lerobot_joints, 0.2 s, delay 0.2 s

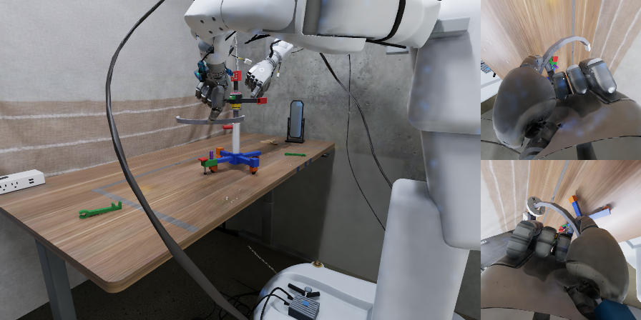R joints 58 -56 -117 -98 -48 46 -12, 543 -99 269, 49 0 -87, -10 -99 -6, 7, tips -44 -153 229, -42 -165 228, -20 -142 134, 1 -143 131, 21 -149 123. L joints 42 81 5 -108 42 -55 -16, 482 278 225, 41 25 -88, 59 -81 4, 5, tips -60 157 215, -60 171 216, -32 149 122, -11 151 120, 9 157 112. Camera -16 916 329, 50 -82 -27, -85 -52 0
{"right_j1.pos": 58.4, "right_j2.pos": -56.4, "right_j3.pos": -116.5, "right_j4.pos": -97.7, "right_j5.pos": -48.2, "right_j6.pos": 46.1, "right_j7.pos": -11.7, "right_grip.pos": 7, "right_thumb_x.pos": -43.7, "right_thumb_y.pos": -153.2, "right_thumb_z.pos": 229.3, "right_index_x.pos": -42.3, "right_index_y.pos": -165.1, "right_index_z.pos": 228.4, "right_middle_x.pos": -19.9, "right_middle_y.pos": -142.3, "right_middle_z.pos": 134.2, "right_ring_x.pos": 1.2, "right_ring_y.pos": -142.9, "right_ring_z.pos": 130.8, "right_little_x.pos": 20.9, "right_little_y.pos": -148.7, "right_little_z.pos": 123.5, "left_j1.pos": 42.0, "left_j2.pos": 81.2, "left_j3.pos": 5.3, "left_j4.pos": -108.4, "left_j5.pos": 41.6, "left_j6.pos": -54.7, "left_j7.pos": -16.4, "left_grip.pos": 6, "left_thumb_x.pos": -59.7, "left_thumb_y.pos": 157.2, "left_thumb_z.pos": 214.6, "left_index_x.pos": -60.0, "left_index_y.pos": 171.3, "left_index_z.pos": 215.6, "left_middle_x.pos": -31.6, "left_middle_y.pos": 148.8, "left_middle_z.pos": 122.2, "left_ring_x.pos": -10.7, "left_ring_y.pos": 150.6, "left_ring_z.pos": 119.7, "left_little_x.pos": 9.0, "left_little_y.pos": 156.5, "left_little_z.pos": 112.4}

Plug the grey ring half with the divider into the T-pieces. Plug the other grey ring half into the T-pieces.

{"right_j1.pos": 54.0, "right_j2.pos": -45.9, "right_j3.pos": -112.7, "right_j4.pos": -79.4, "right_j5.pos": -67.3, "right_j6.pos": 54.1, "right_j7.pos": -37.4, "right_grip.pos": 0, "right_thumb_x.pos": -43.7, "right_thumb_y.pos": -153.2, "right_thumb_z.pos": 229.4, "right_index_x.pos": -42.3, "right_index_y.pos": -165.1, "right_index_z.pos": 228.3, "right_middle_x.pos": -19.9, "right_middle_y.pos": -142.3, "right_middle_z.pos": 134.1, "right_ring_x.pos": 1.1, "right_ring_y.pos": -142.9, "right_ring_z.pos": 130.8, "right_little_x.pos": 20.9, "right_little_y.pos": -148.7, "right_little_z.pos": 123.5, "left_j1.pos": 15.0, "left_j2.pos": 66.5, "left_j3.pos": 22.4, "left_j4.pos": -103.5, "left_j5.pos": 36.7, "left_j6.pos": -67.3, "left_j7.pos": -28.3, "left_grip.pos": 0, "left_thumb_x.pos": -59.9, "left_thumb_y.pos": 156.9, "left_thumb_z.pos": 214.8, "left_index_x.pos": -60.0, "left_index_y.pos": 171.3, "left_index_z.pos": 215.6, "left_middle_x.pos": -31.6, "left_middle_y.pos": 148.8, "left_middle_z.pos": 122.2, "left_ring_x.pos": -10.7, "left_ring_y.pos": 150.6, "left_ring_z.pos": 119.7, "left_little_x.pos": 9.0, "left_little_y.pos": 156.5, "left_little_z.pos": 112.4}
